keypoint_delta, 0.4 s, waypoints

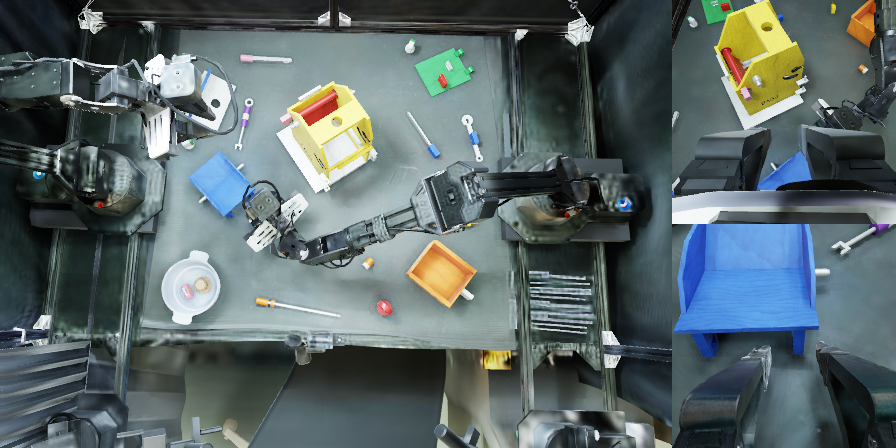R -173 1041 255, -60 49 63, 73 0 69, 29. L -200 743 309, 64 77 7, 10 1 -99, 21. Camera 1064, 1 98 19, 100 -1 0

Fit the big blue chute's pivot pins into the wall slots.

R490503513504499505497499498 L500500500500500505500500496
